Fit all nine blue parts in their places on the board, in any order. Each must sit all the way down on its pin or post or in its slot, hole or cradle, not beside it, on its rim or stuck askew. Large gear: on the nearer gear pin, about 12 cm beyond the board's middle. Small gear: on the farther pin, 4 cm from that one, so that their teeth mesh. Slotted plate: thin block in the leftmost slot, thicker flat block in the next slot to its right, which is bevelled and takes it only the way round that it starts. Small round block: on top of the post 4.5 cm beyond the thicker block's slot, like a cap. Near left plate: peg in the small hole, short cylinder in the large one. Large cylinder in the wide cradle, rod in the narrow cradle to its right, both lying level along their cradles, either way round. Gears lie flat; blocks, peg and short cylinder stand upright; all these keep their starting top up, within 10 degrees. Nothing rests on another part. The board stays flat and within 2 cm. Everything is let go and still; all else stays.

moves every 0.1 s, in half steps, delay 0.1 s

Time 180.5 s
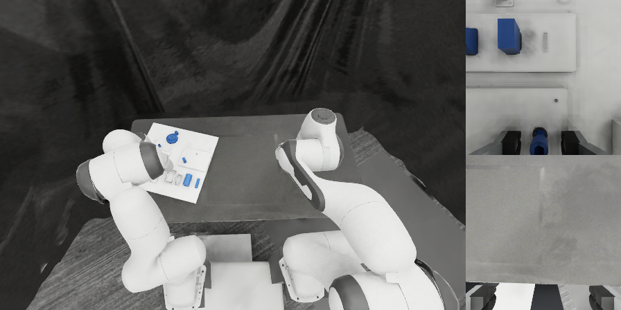C562 R564722363498600501600501506078e574639246 L402795388500600500597500474030e426654322

L498492502
L498492500
L498494498
L502488492
L504482488
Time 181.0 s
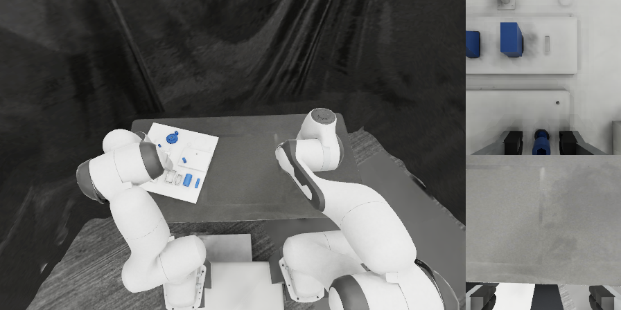C562 R564722363498600501600501506078e574639246 L401794388500600500597499474030e427654322

L504470488
L504458488
L508444488
L512434488
L536432492
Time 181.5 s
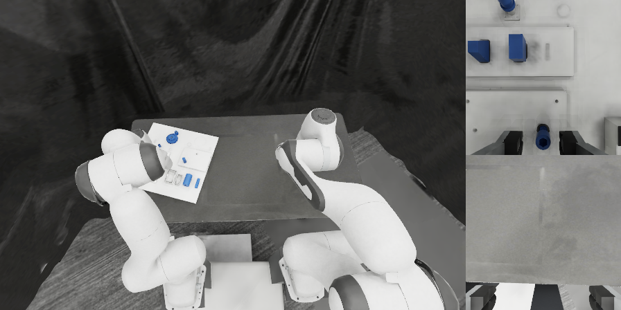C562 R564722363498600501600501506078e574639246 L401789389500600499597499474030e428651320

L558436496
L582454501500498500505
L596470505500498500505
L586484503
L586492503
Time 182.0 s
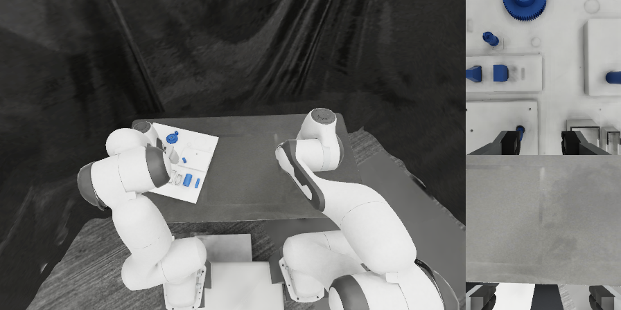C562 R564722363498600501600501506078e574639246 L416781393501600499596499473034e435647316

L580496505
L574496502
L566496502
L556496500
L544496500
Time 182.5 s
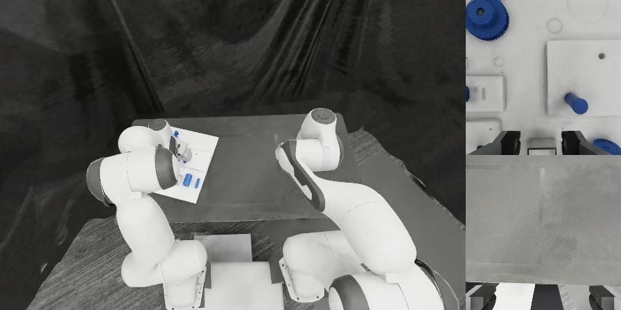C562 R564722363498600501600501506078e574639246 L428781395501600499596499473034e439646316

L536496500
L526498498
L522498498
L518500500
L518502500
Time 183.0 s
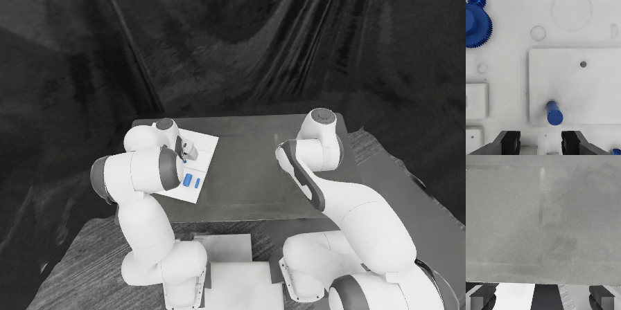C562 R564722363498600501600501506078e574639246 L433781396501600499596499473034e441646317

L520504502
L520504502
L516504502
L510504502
L504504500
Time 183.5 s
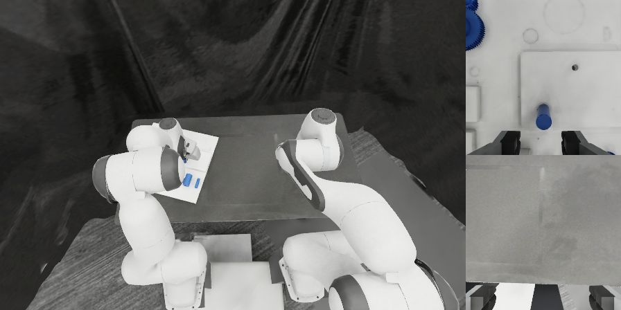C562 R564722363498600501600501506078e574639246 L436781396501600499596499473034e442646317

L502504500
L502504500
L500504500
L498504500
L496504502
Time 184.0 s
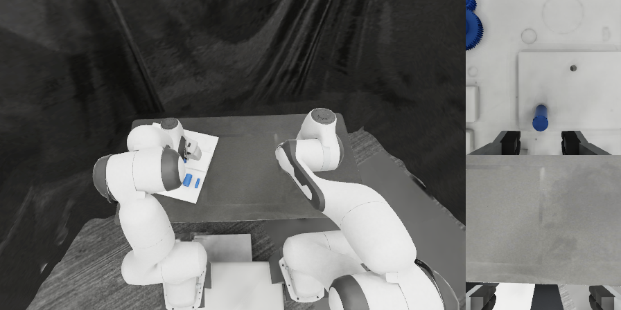C562 R564722363498600501600501506078e574639246 L437781396500600499597499474034e442646317

L498502502
hold
hold
hold
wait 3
L500518504
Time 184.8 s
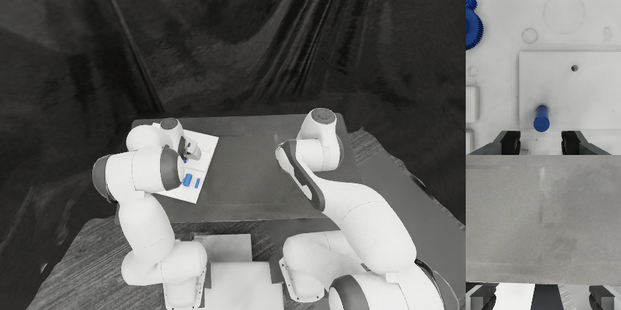C562 R564722363498600501600501506078e574639246 L436781397500600499597499474034e441647318

L502532508
L502530508
L502536506
L502534506
L502530506
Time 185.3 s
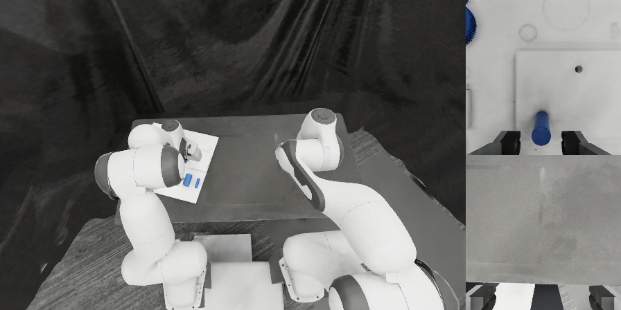C562 R564722363498600501600501506078e574639246 L437786397501600499597499474034e441649321

L500524504
L500520504
L500518504
L500518502
L500516502
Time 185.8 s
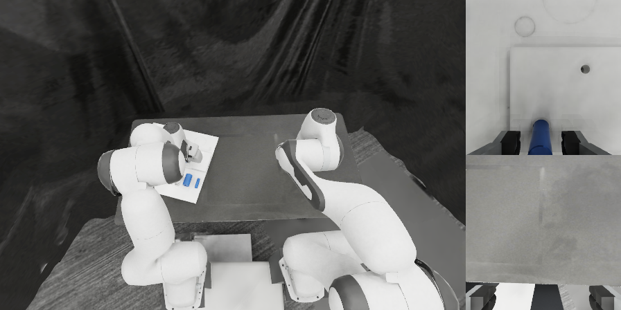C562 R564722363498600501600501506078e574639246 L437791397501600499597499474034e440652324

L500512502
L498508502
L498506502
L498504502
hold
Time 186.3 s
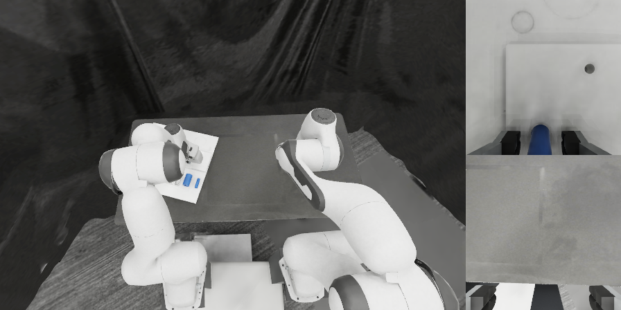C562 R564722363498600501600501506078e574639246 L437793398501600499597499474034e440653325

hold
hold
hold
L498500500500500502467
L498500500500500502467
L498500500500500502483
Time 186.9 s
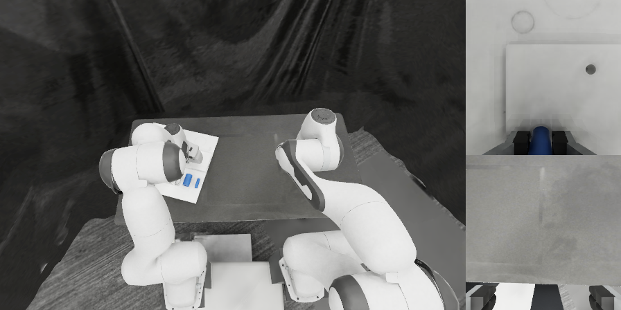C562 R564722363498600501600501506078e574639246 L437793398501600499597499474015e440653325

L500500500500500502486
L500500500500500500486
L500500500500500500486
hold
hold
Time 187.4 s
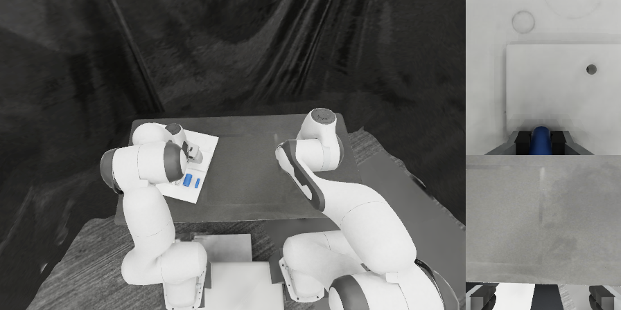C562 R564722363498600501600501506078e574639246 L437793398500600499597500474015e441653325

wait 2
L500492494
L500484490
L500476490
L500470490
L500460490
L500452490
L492440486
L484432484
L458436474
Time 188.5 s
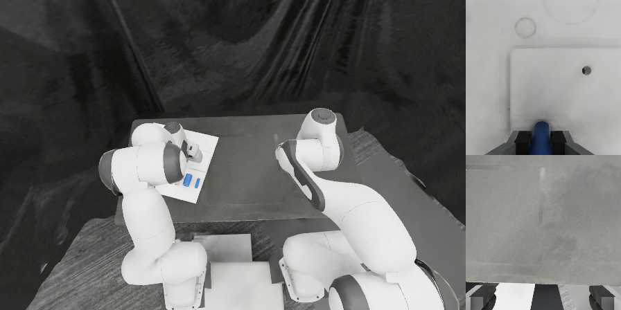C562 R564722363498600501600501506078e574639246 L436789398500600500597500474015e440651323

L432446464
L414464449
L406478441
L418486443
L422488448
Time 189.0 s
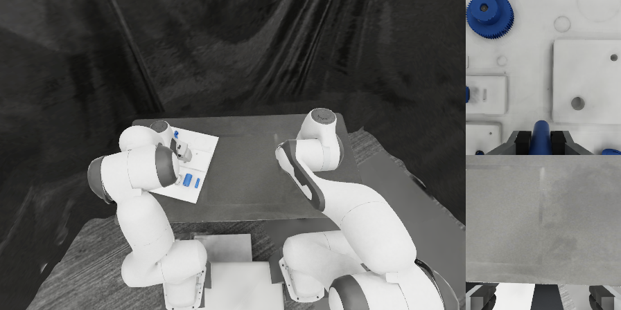C562 R564722363498600501600501506078e574639246 L419784394499600500597502476015e436648318

L424488452
L424488452
L420488451
L422488452
L428490456
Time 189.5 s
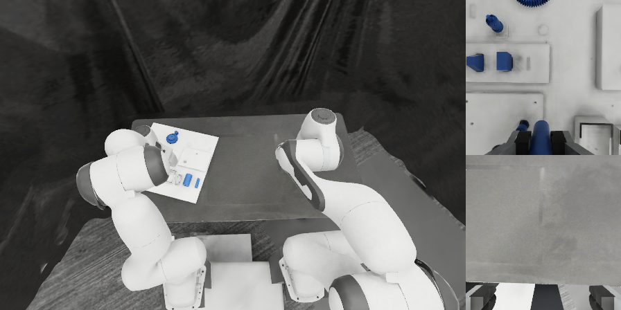C562 R564722363498600501600501506078e574639246 L404784388498600499597502475015e431648316

L442496460
L456500466
L468504472
L476508476
L484510480
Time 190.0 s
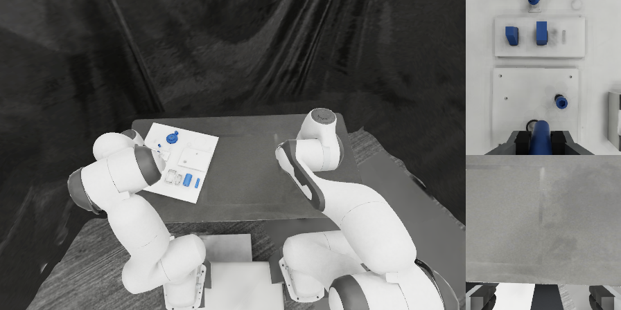C562 R564722363498600501600501506078e574639246 L393785383498600499597501475015e427648315

L490514486
L494516488
L496518490
L494518492
L494520492
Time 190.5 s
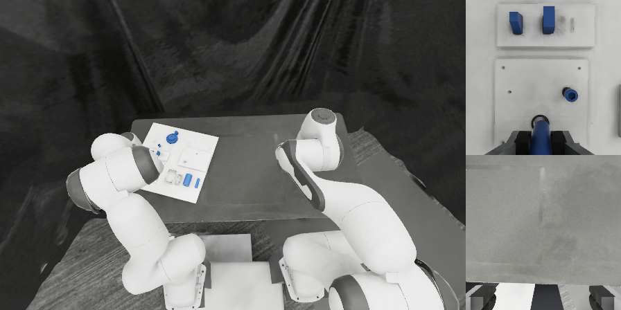C562 R564722363498600501600501506078e574639246 L392787382499600499597501475015e425649316

L494514494
L496508496
L498504498
hold
hold
